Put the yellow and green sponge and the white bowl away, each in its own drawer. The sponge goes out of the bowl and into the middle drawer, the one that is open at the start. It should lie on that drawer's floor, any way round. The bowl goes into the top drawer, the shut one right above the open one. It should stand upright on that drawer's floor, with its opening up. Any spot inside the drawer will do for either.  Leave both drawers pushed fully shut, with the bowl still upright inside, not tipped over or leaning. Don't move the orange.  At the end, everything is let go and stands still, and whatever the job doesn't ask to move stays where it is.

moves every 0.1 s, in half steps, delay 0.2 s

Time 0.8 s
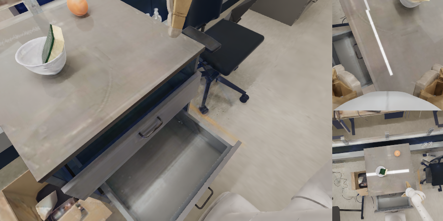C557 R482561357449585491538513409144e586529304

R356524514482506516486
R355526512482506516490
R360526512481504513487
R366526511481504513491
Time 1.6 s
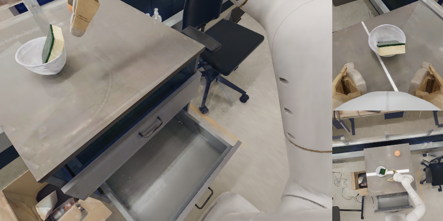C557 R436566362433571478530499405116e555543321

hold
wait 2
R484518494500498500495
R468534489500498500495
R457550483498498499490
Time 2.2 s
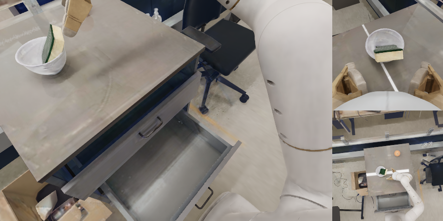C557 R433568362432570478530499404114e551546322

R454552480498498499492
R460544483501498498490
R466536485501500498493
R482520490500500500460
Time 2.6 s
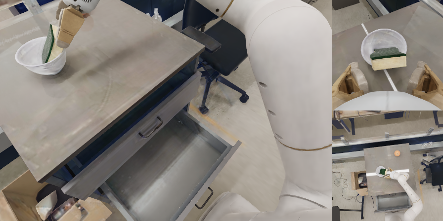C557 R425577359433570478530499405102e548547323

R494508495498498499460
R497502497500498500467
R497502500500500500485
R498502499500500500490
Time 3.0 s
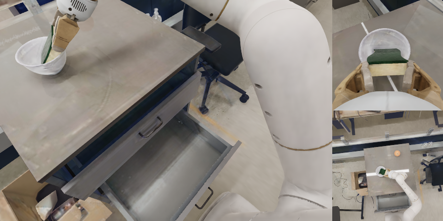C557 R423579358433570477530498405061e546548323

R498500499500500500490
R498500499500500500490
R506478499
R514456501500500503490
R522426502499500507490
R529410503498500509490
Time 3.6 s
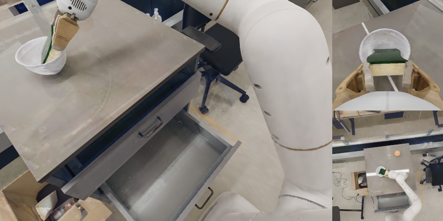C557 R424574358432570477531498405061e547547323

R526420506499500507490
R519442505501500506490
R509472502
R501488498
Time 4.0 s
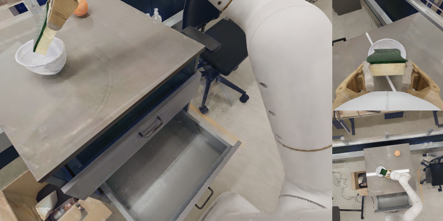C557 R429561359429566476531499405061e548546322

hold
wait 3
R525502492499496502490
R551504485499494502490
R593504481499490502490
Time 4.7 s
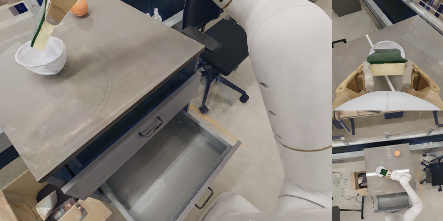C557 R430561357429566475532498405061e552544321

R618504473497484503490
R634506473499484504490
R637508473499484504490
R638508471497484503490
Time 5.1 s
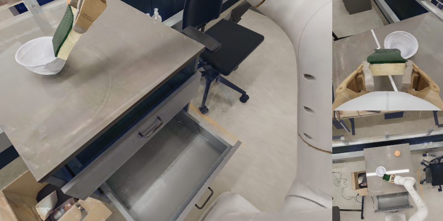C557 R451563352432564466543498410061e570540319

R638510471497484503490
R636512470497484503490
R636512470497484503490
R635518469497484503490
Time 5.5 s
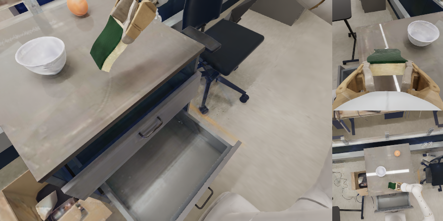C557 R478565344435562455555497417061e591536312

R632524466497486503490
R624542460497486503490
R617556456497486503490
R596580452499486502490
